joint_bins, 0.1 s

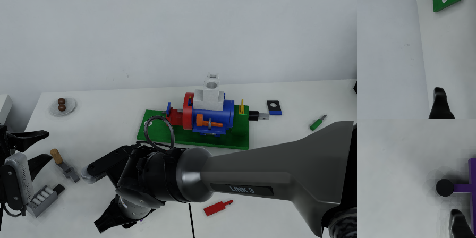R joints 64 127 -87 -14 35 35, 256 134 27, 27 26 -93, 61 -79 -4, 21. L joints 34 102 -29 76 -63 60, 346 303 114, 80 -49 -36, -36 10 -93, 43. Camera -12 20 547, 69 4 -72, 0 -100 -5

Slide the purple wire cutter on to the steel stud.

128 130 127 128 127 128 55 128 128 128 128 128 128 112
